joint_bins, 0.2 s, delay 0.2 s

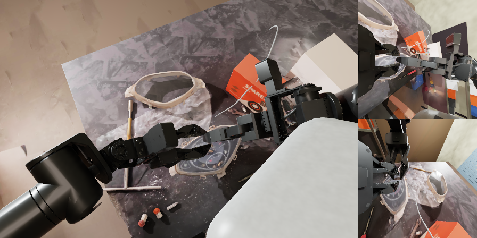R joints -51 -82 79 -154 -138 -2 -40, 274 -69 138, 31 57 -76, -12 -77 -63, 20. L joints -75 57 -99 -128 49 16 -25, 276 -58 136, -14 -84 -52, -98 20 -7, 25. Camera 167 76 772, 28 -15 -95, -47 -88 0

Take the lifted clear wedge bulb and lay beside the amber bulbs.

121 108 121 123 110 135 123 59 118 144 130 110 148 153 131 0
